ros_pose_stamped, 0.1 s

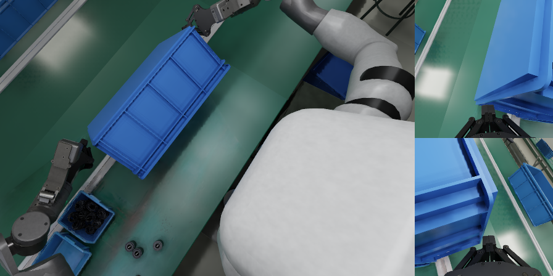R 476 -305 248, 62 69 -37, 72 -32 61, 0. L 494 131 248, 44 -70 -56, -89 -29 -35, 0. Camera 147 50 889, 12 -18 -98, -82 -57 0
right_pose: {position: {x: 0.4755, y: -0.3051, z: 0.2477}, orientation: {x: -0.587, y: -0.584, z: -0.560, w: 0.033}}
right_gripper: {position: 0.0000}
left_pose: {position: {x: 0.4937, y: 0.1305, z: 0.2481}, orientation: {x: 0.665, y: -0.583, z: 0.448, w: 0.131}}
left_gripper: {position: 0.0000}

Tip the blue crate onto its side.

right_pose: {position: {x: 0.5087, y: -0.2987, z: 0.2500}, orientation: {x: -0.566, y: -0.576, z: -0.589, w: 0.029}}
left_pose: {position: {x: 0.5208, y: 0.1211, z: 0.2488}, orientation: {x: 0.652, y: -0.590, z: 0.462, w: 0.120}}
